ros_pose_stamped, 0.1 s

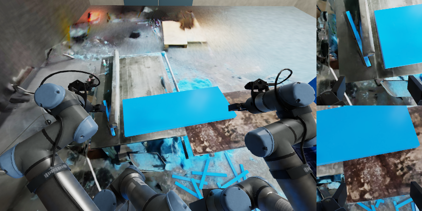R 373 -358 430, 48 1 -88, 1 -100 0, 87. L 377 369 425, 47 1 -88, 2 -100 0, 88. Camera -47 65 997, 62 -2 -78, -2 -100 1
right_pose: {position: {x: 0.3727, y: -0.3579, z: 0.4304}, orientation: {x: -0.969, y: -0.005, z: -0.247, w: 0.003}}
right_gripper: {position: 0.0873}
left_pose: {position: {x: 0.3771, y: 0.3693, z: 0.4255}, orientation: {x: -0.970, y: -0.012, z: -0.245, w: 0.001}}
left_gripper: {position: 0.0876}

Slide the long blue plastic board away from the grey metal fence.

right_pose: {position: {x: 0.3779, y: -0.3576, z: 0.4280}, orientation: {x: -0.969, y: -0.005, z: -0.247, w: 0.003}}
left_pose: {position: {x: 0.3779, y: 0.3691, z: 0.4229}, orientation: {x: -0.970, y: -0.008, z: -0.245, w: 0.000}}
